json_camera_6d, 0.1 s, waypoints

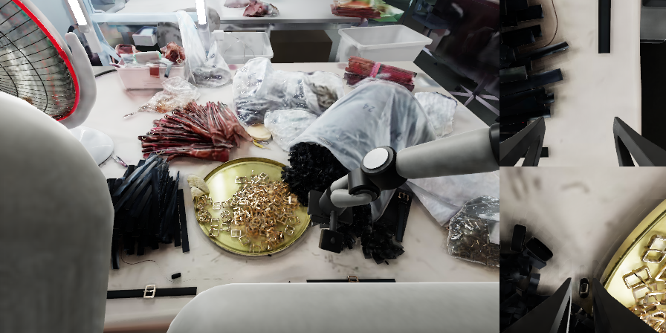R 177 148 642, -13 63 77, -97 -24 4, 18. L -391 189 491, 33 64 69, 3 72 -69, 58. Base. Camera 590, 1 -69 -72
{"right": {"position": [0.177, 0.148, 0.642], "rotation": [-0.211, 0.741, -0.638, -0.969, -0.244, 0.037], "gripper": 0.018}, "left": {"position": [-0.391, 0.189, 0.491], "rotation": [0.944, -0.246, -0.219, 0.029, 0.724, -0.689], "gripper": 0.058}, "base": [0.000, 0.000, 0.000]}

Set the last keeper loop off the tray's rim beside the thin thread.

{"right": {"position": [0.178, 0.150, 0.652], "rotation": [-0.217, 0.737, -0.640, -0.969, -0.244, 0.047], "gripper": 0.019}, "left": {"position": [-0.391, 0.189, 0.491], "rotation": [0.946, -0.243, -0.215, 0.027, 0.719, -0.694], "gripper": 0.060}, "base": [0.000, 0.000, 0.000]}
